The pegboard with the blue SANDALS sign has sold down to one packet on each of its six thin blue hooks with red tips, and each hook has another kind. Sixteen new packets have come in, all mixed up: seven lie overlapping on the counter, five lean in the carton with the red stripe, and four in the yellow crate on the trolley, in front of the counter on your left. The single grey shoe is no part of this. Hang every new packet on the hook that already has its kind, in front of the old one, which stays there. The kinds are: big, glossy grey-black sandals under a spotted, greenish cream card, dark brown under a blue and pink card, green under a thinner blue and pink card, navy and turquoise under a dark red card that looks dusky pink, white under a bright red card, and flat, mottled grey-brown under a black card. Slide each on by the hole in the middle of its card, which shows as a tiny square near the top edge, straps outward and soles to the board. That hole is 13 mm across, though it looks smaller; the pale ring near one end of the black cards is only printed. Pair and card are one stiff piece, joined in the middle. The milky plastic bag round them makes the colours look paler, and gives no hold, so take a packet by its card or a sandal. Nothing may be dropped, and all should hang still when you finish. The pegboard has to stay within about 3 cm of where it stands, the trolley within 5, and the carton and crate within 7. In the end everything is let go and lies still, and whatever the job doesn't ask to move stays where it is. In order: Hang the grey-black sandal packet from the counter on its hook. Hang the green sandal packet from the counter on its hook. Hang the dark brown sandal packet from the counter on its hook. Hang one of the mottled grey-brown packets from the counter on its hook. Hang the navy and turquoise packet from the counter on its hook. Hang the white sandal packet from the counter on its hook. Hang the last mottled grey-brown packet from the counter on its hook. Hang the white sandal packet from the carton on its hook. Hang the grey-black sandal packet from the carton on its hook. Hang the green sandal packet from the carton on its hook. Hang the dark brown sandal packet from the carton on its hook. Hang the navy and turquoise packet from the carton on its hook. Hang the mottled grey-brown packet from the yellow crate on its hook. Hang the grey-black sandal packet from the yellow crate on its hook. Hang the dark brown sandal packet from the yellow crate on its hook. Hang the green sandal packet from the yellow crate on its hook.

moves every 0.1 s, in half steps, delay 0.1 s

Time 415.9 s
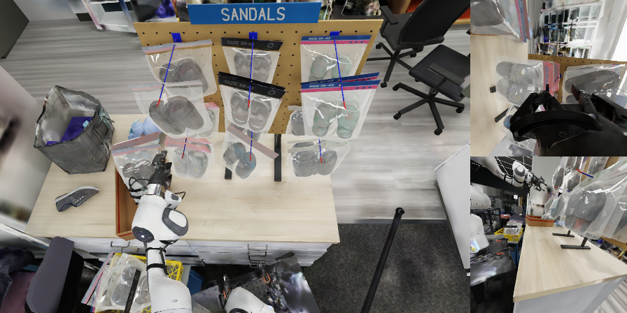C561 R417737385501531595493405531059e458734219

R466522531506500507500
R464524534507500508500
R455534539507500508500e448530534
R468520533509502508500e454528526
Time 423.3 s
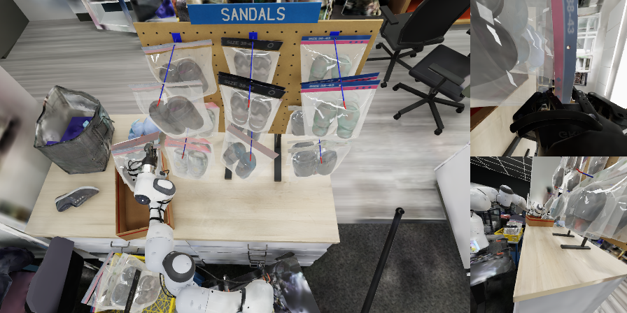C561 R373803443491524597498403524042e429784281

R494502502496500495462
R496502501497500497462
R498502501497500497462
hold
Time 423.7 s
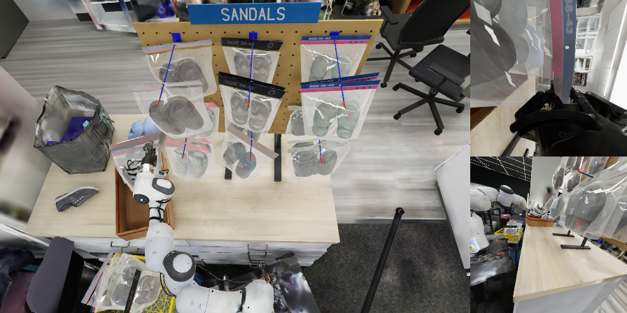C561 R373802443492525597496403525038e429784282

hold
hold
R503502497
hold
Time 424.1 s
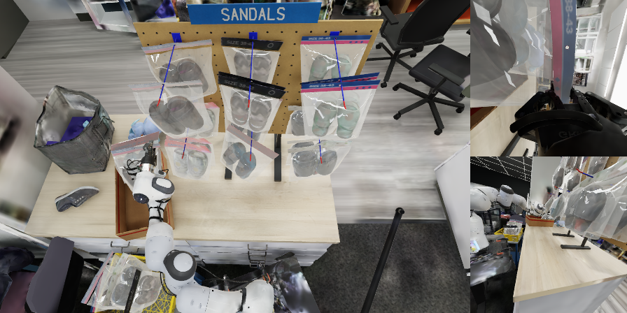C561 R372803444492526596496403525038e429783283

hold
hold
hold
hold
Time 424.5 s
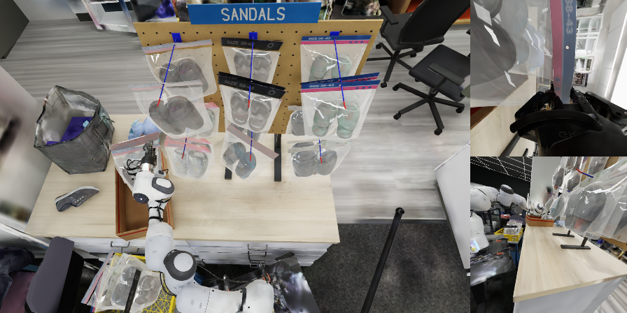C561 R372803443492526596495404526038e429783283

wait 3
R501494498
R501486496
R502464493
R502442491
R503406489
R504376486
R502350480
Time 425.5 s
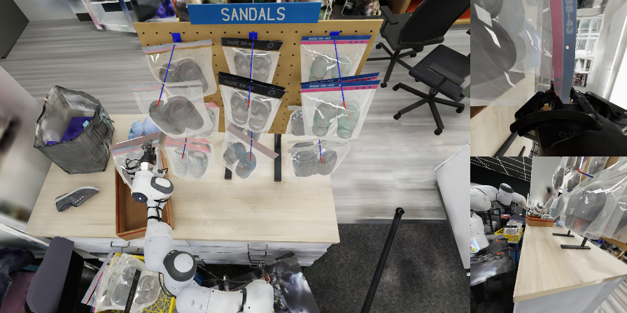C561 R373797443492526596493404526038e430779281

R503338476500500506490
R506338463502502506490
R506344450504502505490
R510352430507506504490
